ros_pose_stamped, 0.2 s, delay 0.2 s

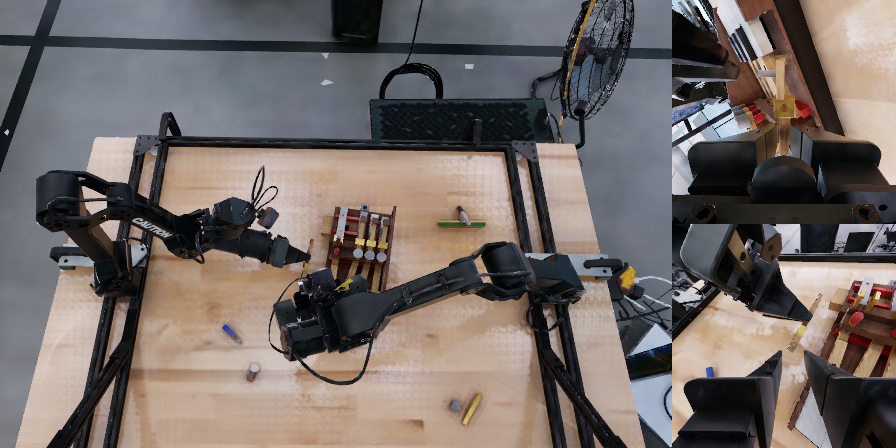R -25 56 94, 65 37 -66, 39 -91 -13, 23. L 45 70 81, -6 -92 -40, 46 33 -83, 8. Camera -321 20 1040, 42 -1 -91, 1 -100 2
right_pose: {position: {x: -0.0249, y: 0.0562, z: 0.0940}, orientation: {x: -0.898, y: -0.155, z: -0.388, w: 0.139}}
right_gripper: {position: 0.0234}
left_pose: {position: {x: 0.0448, y: 0.0704, z: 0.0805}, orientation: {x: 0.214, y: 0.807, z: -0.539, w: 0.106}}
left_gripper: {position: 0.0083}

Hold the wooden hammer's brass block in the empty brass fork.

right_pose: {position: {x: -0.0180, y: 0.0597, z: 0.0846}, orientation: {x: -0.896, y: -0.155, z: -0.392, w: 0.142}}
right_gripper: {position: 0.0227}
left_pose: {position: {x: 0.0446, y: 0.0706, z: 0.0802}, orientation: {x: 0.214, y: 0.808, z: -0.539, w: 0.106}}
left_gripper: {position: 0.0000}
